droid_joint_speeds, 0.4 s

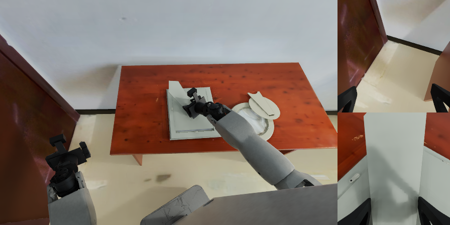R joints 14 -20 2 97 -13 -32 8, 533 -302 62, 76 13 -64, 19 -98 2, 57. L joints -12 9 0 -108 1 43 1, 551 270 149, 80 4 -60, -5 -99 -13, 89. Torso joints -193. Base. Head -30 63. Camera 185 22 823, 41 -24 -88, -49 -87 1

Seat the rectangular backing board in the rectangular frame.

[-0.04, -0.01, 0.03, 0.00, 0.01, -0.26, -0.01, 0.81, 0.00, 0.00, 0.00, 0.00, 0.00, 0.00, 0.00, 0.01, 0.000, 0.000, 0.000, 0.000, 0.00, 0.00]
